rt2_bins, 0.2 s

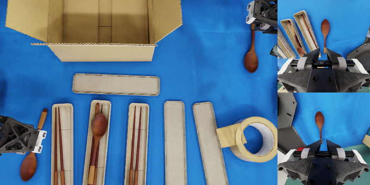R 168 -312 81, 10 9 -99, 14 98 10, 17. L -115 259 77, -6 -11 -99, 18 98 -12, 22. Camera -135 12 681, 21 -2 -98, 1 -100 2

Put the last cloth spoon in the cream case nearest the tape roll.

0 130 125 125 127 128 127 182 128 128 124 130 127 127 166
